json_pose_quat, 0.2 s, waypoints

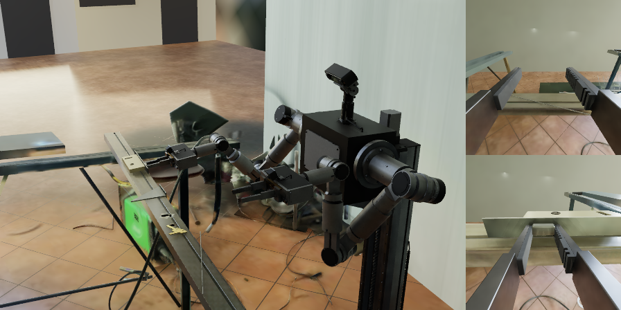R 662 -438 1100, 99 0 -13, 0 -100 0, 24. L 570 252 1248, 100 1 -7, 0 -100 -1, 54. Base. Head -8 36. Camera 1083 1459 1840, -35 -87 -34, -93 38 0
{"right": {"position": [0.662, -0.438, 1.100], "rotation": [0.003, -0.751, 0.000, -0.660], "gripper": 0.024}, "left": {"position": [0.570, 0.252, 1.248], "rotation": [0.005, -0.731, 0.002, -0.682], "gripper": 0.054}, "base": [0.000, 0.000, 0.000], "head": [-0.138, 0.627]}

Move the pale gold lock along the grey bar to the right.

{"right": {"position": [0.662, -0.438, 1.093], "rotation": [0.001, -0.752, 0.001, -0.660], "gripper": 0.000}, "left": {"rotation": [0.008, -0.730, 0.002, -0.683]}, "base": [0.000, 0.000, 0.001], "head": [-0.134, 0.624]}
